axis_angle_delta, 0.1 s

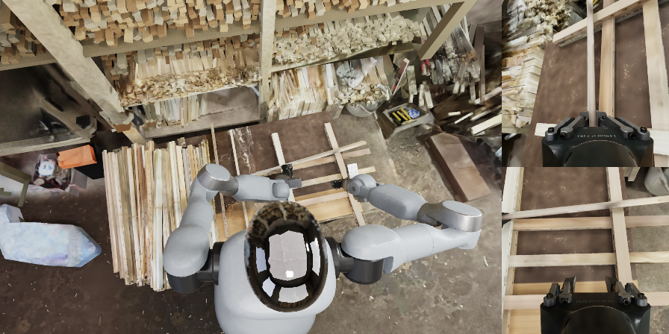R 368 -358 140, 34 5 -94, 13 -99 0, 48. L 480 -159 88, 62 -33 -71, -78 -21 -59, 12. Camera -37 49 1579, 33 0 -94, -5 -100 -1

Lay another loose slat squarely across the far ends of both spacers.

right position: 0.1 0.0 0.1; rotation: -0.81 -0.58 0.06 0.2; gripper: 4.8
left position: 1.6 -1.4 -0.6; rotation: 0.19 -0.60 -0.78 5.9; gripper: 0.0
